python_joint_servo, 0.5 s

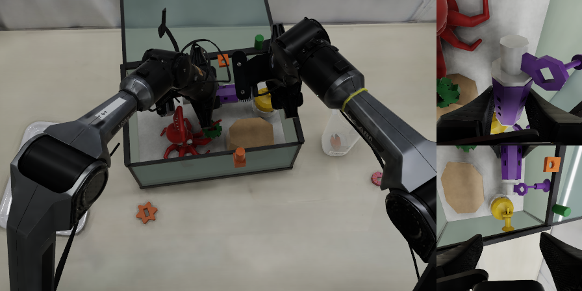R joints 29 111 -98 -13 63 -63, 421 -109 207, 37 -1 -93, 93 11 36, 74. L joints -28 126 -98 -15 41 -113, 450 15 107, 29 -34 -90, 96 10 27, 37. Camera 3 4 852, 40 1 -92, -2 -100 -1
right.servo_j([0.498, 1.931, -1.707, -0.227, 1.107, -1.103])
right.gripper.move(0.074)
left.servo_j([-0.490, 2.198, -1.705, -0.262, 0.711, -1.966])
left.gripper.move(0.037)

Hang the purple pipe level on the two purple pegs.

left.servo_j([-0.480, 2.199, -1.709, -0.279, 0.719, -1.956])
left.gripper.move(0.000)
